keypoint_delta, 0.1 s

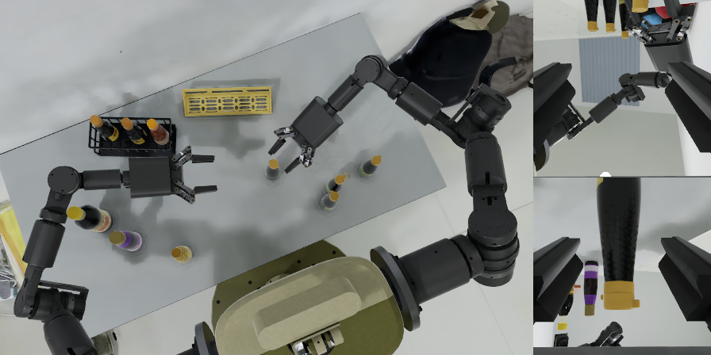R 44 1386 303, -60 61 -52, 66 0 -75, 54. L -128 1260 241, 97 24 10, -10 0 99, 62. Camera 1503, 0 98 18, 100 0 0

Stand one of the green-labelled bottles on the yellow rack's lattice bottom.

R495506496498501504503502497 L500500500500501504501501496
